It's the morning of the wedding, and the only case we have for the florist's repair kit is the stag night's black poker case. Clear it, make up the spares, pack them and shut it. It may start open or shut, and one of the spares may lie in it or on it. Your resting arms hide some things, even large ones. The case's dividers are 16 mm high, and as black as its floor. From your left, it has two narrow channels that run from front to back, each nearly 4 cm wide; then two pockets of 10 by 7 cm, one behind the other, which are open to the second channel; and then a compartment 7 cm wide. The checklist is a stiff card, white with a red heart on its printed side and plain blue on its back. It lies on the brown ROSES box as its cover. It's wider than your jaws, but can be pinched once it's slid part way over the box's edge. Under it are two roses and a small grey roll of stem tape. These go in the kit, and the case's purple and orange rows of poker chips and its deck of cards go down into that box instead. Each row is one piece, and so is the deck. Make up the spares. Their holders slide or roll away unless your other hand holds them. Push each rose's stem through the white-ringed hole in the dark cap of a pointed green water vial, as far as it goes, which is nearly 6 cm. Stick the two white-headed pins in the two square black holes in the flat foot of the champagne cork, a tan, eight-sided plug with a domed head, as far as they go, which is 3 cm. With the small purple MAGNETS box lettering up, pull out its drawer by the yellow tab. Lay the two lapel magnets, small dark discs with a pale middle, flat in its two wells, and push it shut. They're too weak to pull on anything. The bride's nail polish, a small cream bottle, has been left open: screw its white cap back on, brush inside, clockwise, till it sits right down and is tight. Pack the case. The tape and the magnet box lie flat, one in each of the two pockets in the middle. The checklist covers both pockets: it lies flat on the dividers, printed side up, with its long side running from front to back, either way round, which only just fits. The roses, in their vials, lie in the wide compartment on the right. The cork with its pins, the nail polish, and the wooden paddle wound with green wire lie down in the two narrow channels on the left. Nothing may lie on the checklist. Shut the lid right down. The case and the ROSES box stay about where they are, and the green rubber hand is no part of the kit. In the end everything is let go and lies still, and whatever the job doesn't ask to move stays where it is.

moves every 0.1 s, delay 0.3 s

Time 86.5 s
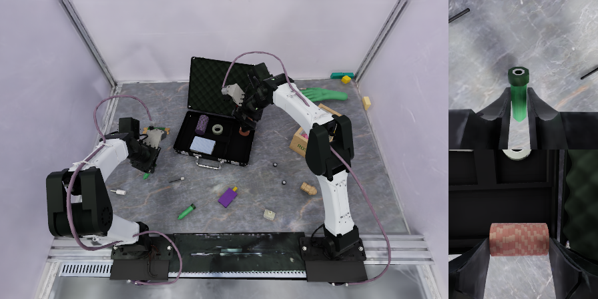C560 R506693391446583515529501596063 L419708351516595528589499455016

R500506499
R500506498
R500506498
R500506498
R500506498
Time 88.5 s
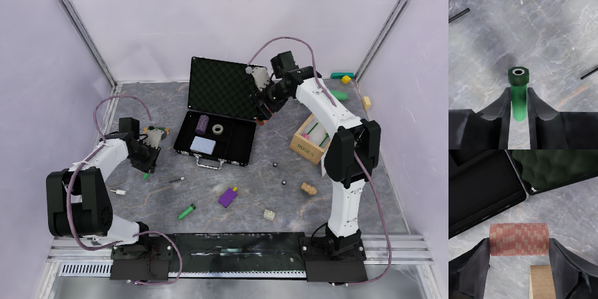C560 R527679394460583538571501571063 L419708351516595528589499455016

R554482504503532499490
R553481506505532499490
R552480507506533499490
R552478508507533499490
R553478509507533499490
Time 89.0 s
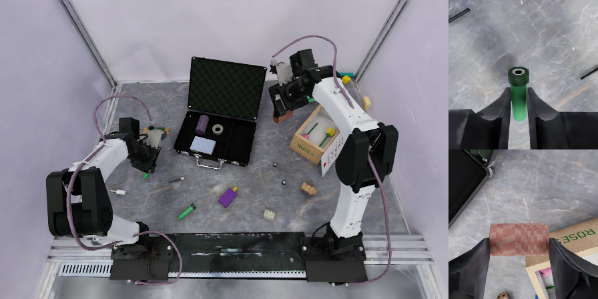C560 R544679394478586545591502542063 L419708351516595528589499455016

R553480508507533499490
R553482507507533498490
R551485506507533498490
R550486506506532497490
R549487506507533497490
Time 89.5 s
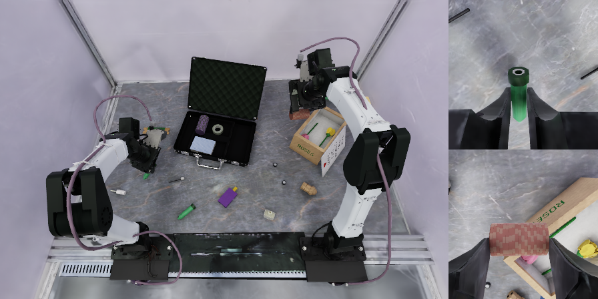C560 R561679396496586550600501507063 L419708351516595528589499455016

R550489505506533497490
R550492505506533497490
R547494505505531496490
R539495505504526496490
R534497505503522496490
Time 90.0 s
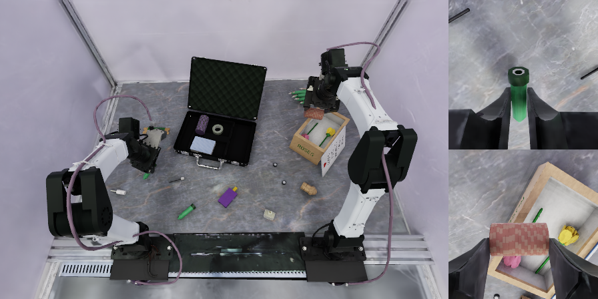C560 R575679397514585550596501472063 L419708351516595528589499455016

R531497505502520496490
R530495505502518496490
R529493505502517496490
R527492503502515496490
R523491502502512496490
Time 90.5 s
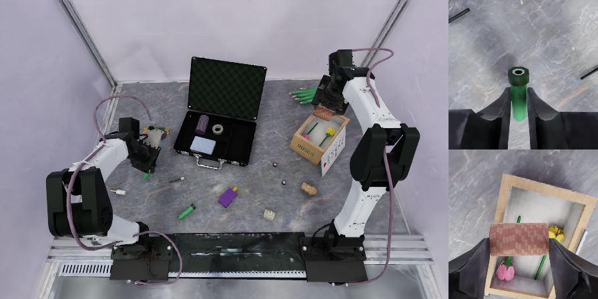C560 R583681398526585546587500451063 L419708351516595528589499455016

R522492501502511495490
R523492501501511495490
R524493502501511495490
R524493502501511495490
R522493501501509495490
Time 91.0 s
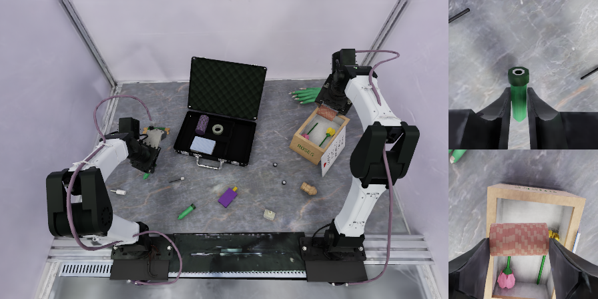C560 R587681398530585544582501442063 L419708351516595528589499455016

R518492500501507495490
R516491501501505495490
R516490501501505495490
R516490501501505495490
R514492501501504496490
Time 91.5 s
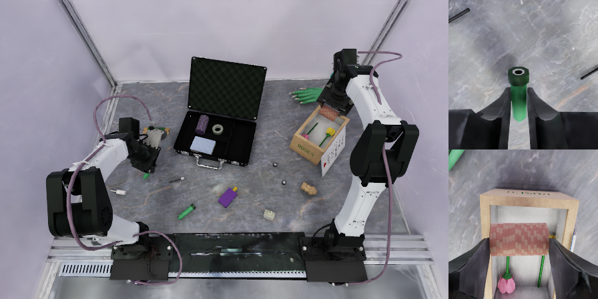C560 R589682398532585542579501438063 L419708351516595528589499455016

R510495499500503497490
R505499499
hold
hold
hold
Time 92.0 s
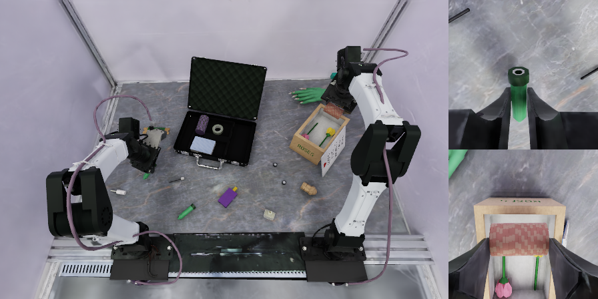C560 R593679398538583542576498435063 L419708351516595528589499455016

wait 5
R498505501
R498510501501500501490
R498519501
R498527501502500501490
R498529500
R498521501
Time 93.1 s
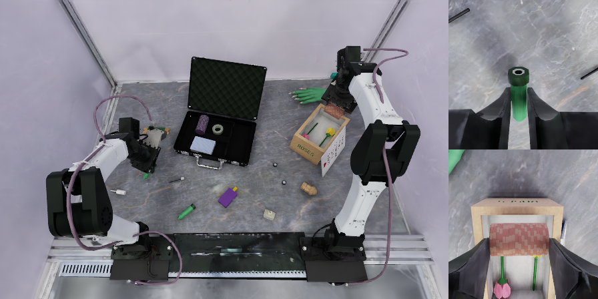C560 R593680399538583541576498435063 L419708351516595528589499455016

R498512504504500501490
R499509505504500501490
R499511502503500501490
R498512500
R498513499
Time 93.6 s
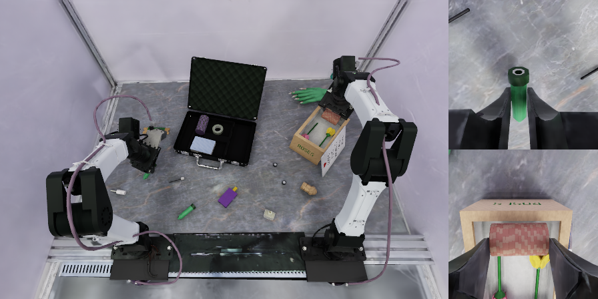C560 R593688399538583541575498434063 L419708351516595528589499455016

R498512499
R498511500
R498510499
R498508499
R498507498
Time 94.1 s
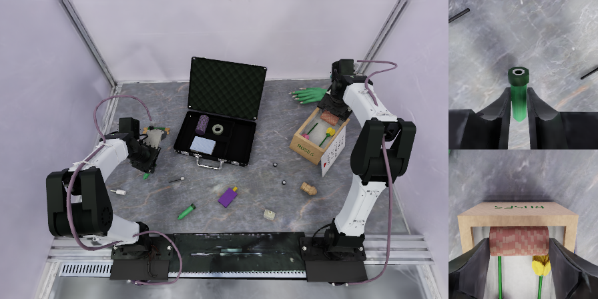C560 R593691399538583542575498434063 L419708351516595528589499455016

R498506498
R498506498
R498506498
R498505497
R498502499
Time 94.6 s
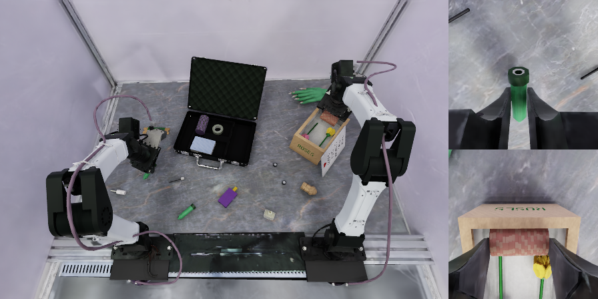C560 R593692399538582542575499434063 L419708351516595528589499455016

R498501499
hold
hold
hold
hold
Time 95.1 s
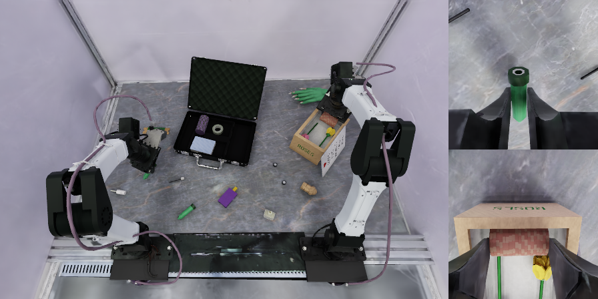C560 R593693399538582542575499434063 L419708351516595528589499455016

hold
R499501500500499501514
R499501500500499501509
R499501500500499501508
hold
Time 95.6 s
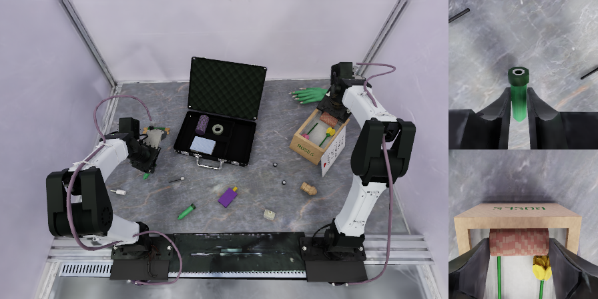C560 R593693399538582543575499434063 L419708351516595528589499455016

R501498499
R501498498
R502498498
R502490498
R502481498
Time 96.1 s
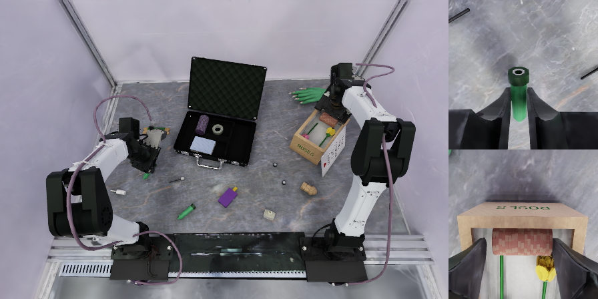C560 R592694399536583543576501435071 L419708351516595528589499455016

R501469498
R502458501
R496467496499500502460
R489481489496500505460
R476498478491499510462
R468503474490498514489
R468501478492498514493
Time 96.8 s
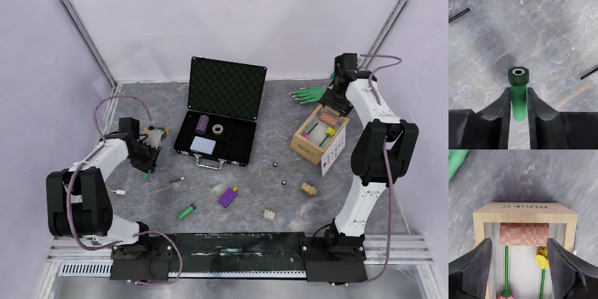C560 R592685400536583543576501435033 L419708351516595528589499455016

R467499480493498514500
R469498481494498513500
R471497482494498512500
R474497484495498511500
R477497485495498509500
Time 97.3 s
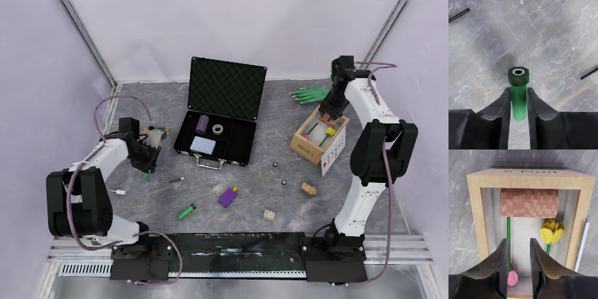C560 R584689393522591534576505435022 L419708351516595528589499455016

R482497487496499507500
R484497488497499506500
R485497489497499505500
R485497488497498505500
R485498487496498505500
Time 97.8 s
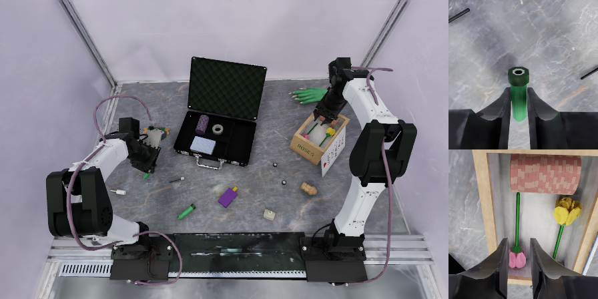C560 R578689390513594530576510436022 L419708351516595528589499455016

R485498487496498505500
R488498488497499504500
R490498490497499503500
R492498491498499502500
R493497492
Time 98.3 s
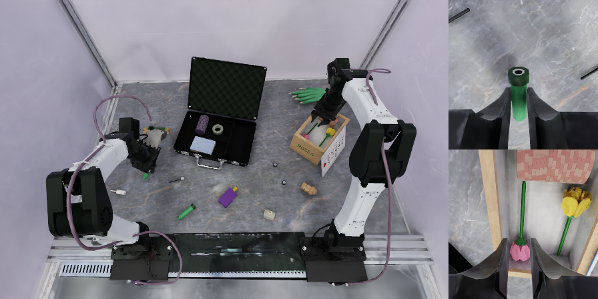C560 R575689388509595528576512436022 L419708351516595528589499455016

R494497493
R494497493
R495497494
R496498495
R499500497
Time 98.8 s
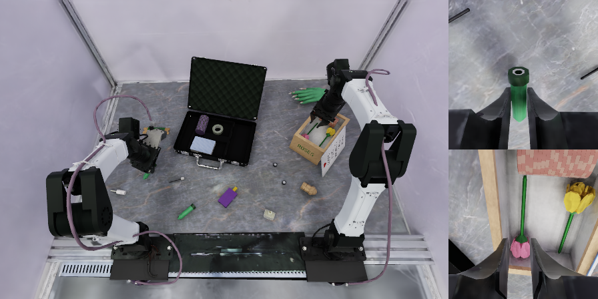C560 R574689387508596528576512436022 L419708351516595528589499455016

hold
hold
hold
hold
hold
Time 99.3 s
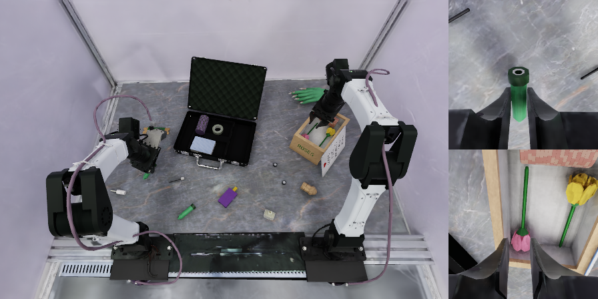C560 R573688386507596527576512437022 L419708351516595528589499455016

R497503498499502500493
R493504496499504499493
R493513497499504499495
R495518499500503499500
R500514503502502498500
R504512507504502498500
R504510510505502498500
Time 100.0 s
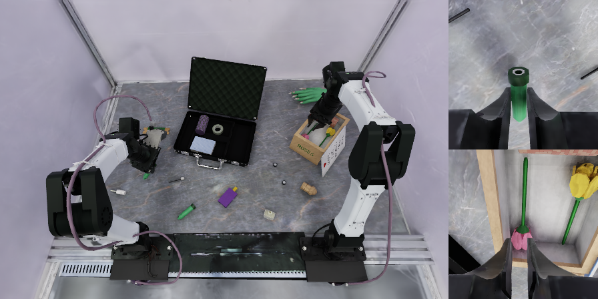C560 R570692383506597523575511435016 L419708351516595528589499455016

R504511510505501498500
R504509509504501498500
R504508509504501498500
R504505509504501498500
R504507508503501498500
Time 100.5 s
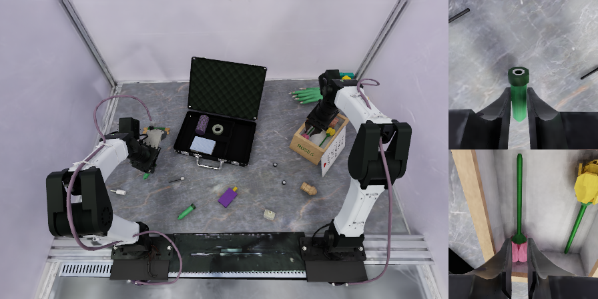C560 R570698382506597523574511434016 L419708351516595528589499455016

R504508508503501498500
R504509507503501498500
R504508506502501498500
R504506507502501498500
R504503508502501498500
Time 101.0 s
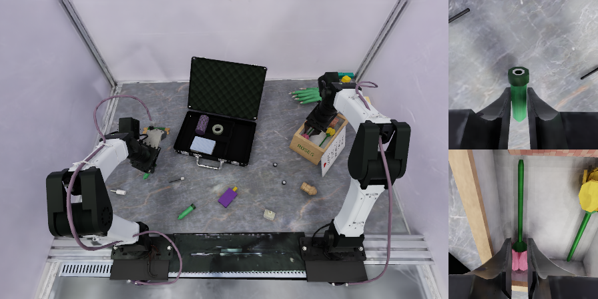C560 R570700383506597524574512434016 L419708351516595528589499455016

R504503507502501498500
R504503506502501498500
R504503506502501498500
R504503505
R503503503
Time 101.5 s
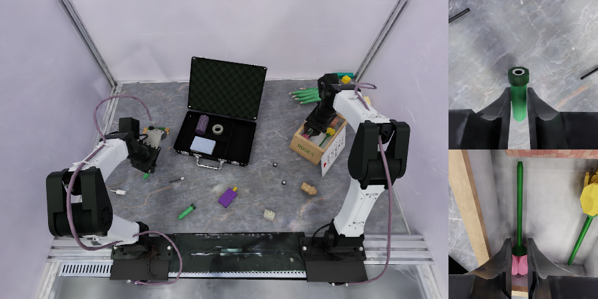C560 R570701383506597525574512434016 L419708351516595528589499455016

R502503501
R502503500
R501504499
R500504499
R500503499
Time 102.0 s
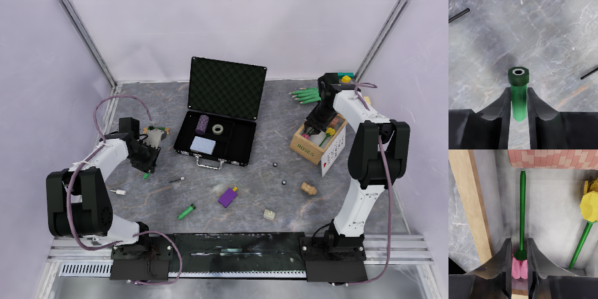C560 R571701385508596527574512434016 L419708351516595528589499455016

R500503499
R500503499
R500503499
hold
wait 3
R500500500500500500484 L506499500501505500490
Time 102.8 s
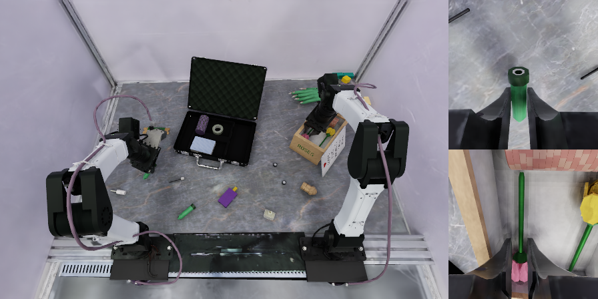C560 R571702385508596526574512434016 L419708351516595528589499455016

R500500500500500500484 L512498499502510500490
R500500500500500500492 L520495498504517501490
L528494497506524500490
R502493501 L533492496507528500490
R504486502 L534492495507529499490
R506472504 L533493496507529499490
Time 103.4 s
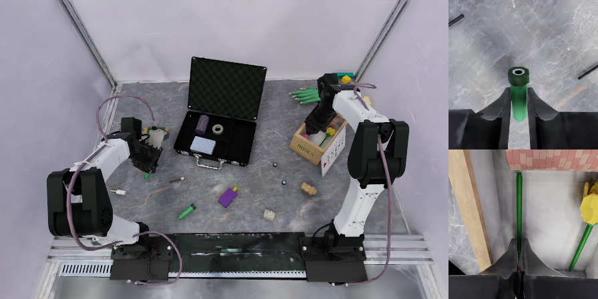C560 R571702385508596526574512434004 L423708351518594528584501446016

R507458506 L531495495506528499490
R507458508 L525497494505522499490
R506457503 L526496494505523499490
R504460496498498500497 L528495494506525499490
R497470490497495502497 L533494494507528499490
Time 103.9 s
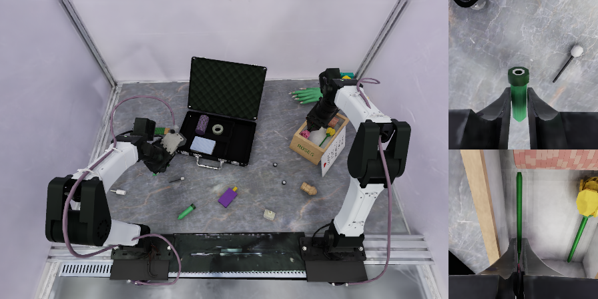C560 R572693388509596528573513433004 L434705351527592528563506422016

R491480486497492504497 L535493494507530499490
R479490476497486509497 L535493494507530499490
R469491469498480513497 L534493494507530499490
R462489464500476516497 L534491495508530498490
R458481466503475518497 L534490496508530498490
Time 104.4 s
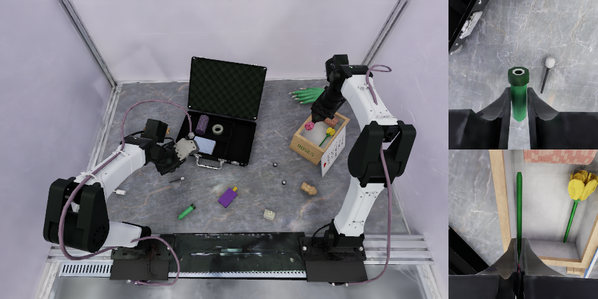C560 R571686386506597525574513434004 L444704349534591525537512408016

R465476479507479515497 L526490498506523498490
R462478481507479516497 L527489499506523498490
R460482479507478517497 L529488500507524498490
R467485481505481514497 L526488501506520498490
R463483478506479515497 L528490499505522498490
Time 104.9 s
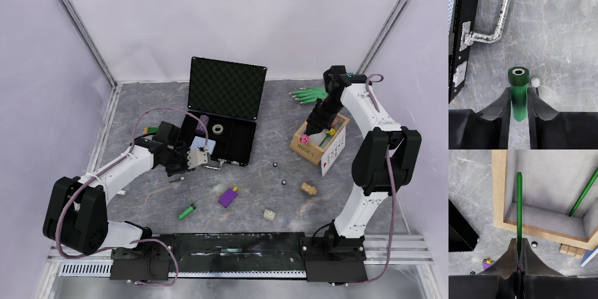C560 R562687374486597519583522449004 L453703347540590519508518402016

R461481477507478516497 L528491499505523498490
R467482479506481514497 L525492499503520498490
R464481476506480516497 L527491497504522498490
R462481476506479518497 L529491497504524498490
R467484477505482515497 L526492497503521498490
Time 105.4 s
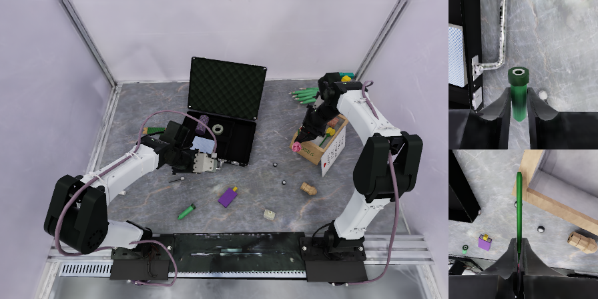C560 R551687365469594513587534465004 L462700348544588515484525404016

R463483475505480517497 L528492496503522499490
R460482474506479518497 L528492495504524499490
R466482477506481517497 L525492495503520499490
R463481474506480518497 L524492495503519498490
R462481473506479520497 L521493495502517498490
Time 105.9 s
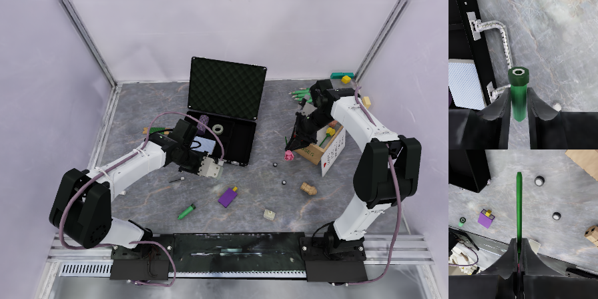C560 R541687357454589506587546480004 L469699347547588509462529412016

R467482477506482517497 L518494495501514498490
R464483474505480519497 L514495496500511498490
R462484473505479521497 L510496496499507498490
R469485477505483518497 L508496496499505499490
R467490474504481520497 L507496497499504498490
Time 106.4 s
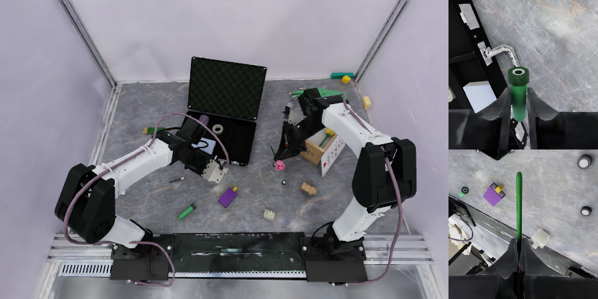C560 R530687348442582495582557496004 L475697347548588505448533421016

R466494474504480521497 L507496497499504498490
R462499470504476524497 L506497497499503498490
R458503468503475525497 L504498497
R458507468502474526497 L502500498
R459508469501475526497
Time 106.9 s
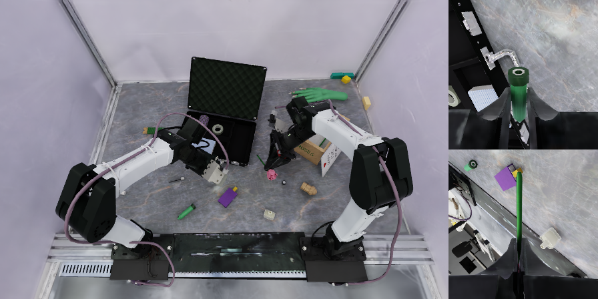C560 R520689339433572483571569512004 L476697347549587503445533423016

R470501478502481522497
R470498483502484521497
R471495487502486520497
R473495489501488518497
R474494495500490515497
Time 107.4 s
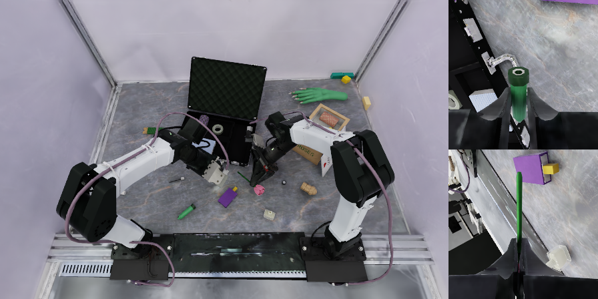C560 R509695329428559464553581526004 L477697346549587501445533423016

R476489504501494513497
R476485509502496512497
R477484509502496512497
R479483507501497511497
R483484504500497510497
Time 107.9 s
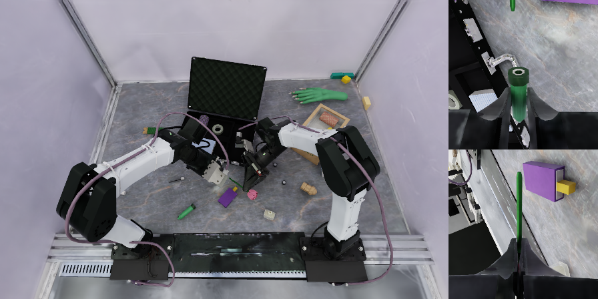C560 R502699327427553457544584530004 L477697346549587501445533423016

R485484504499498509497
R484484504499498508497
R483484505499498508497
R483484504499498508497
R485484502499498508497
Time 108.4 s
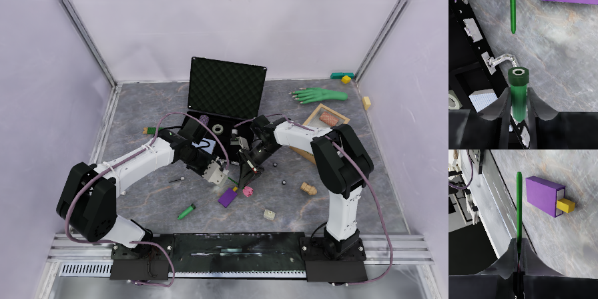C560 R499699330426552457542585533004 L477697346549587501445533423016

R488484501499498508497
R489484501499498508497
R489484500499498508497
R490484500498498508497
R490484499498498508497
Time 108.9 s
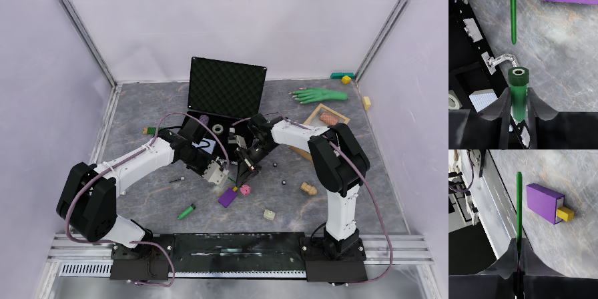C560 R498699331426552457541585533004 L477697346550587501445533423016

R491485499498499507497
R494489497498499505497
R498494497498500503497
R499496499
R500498500
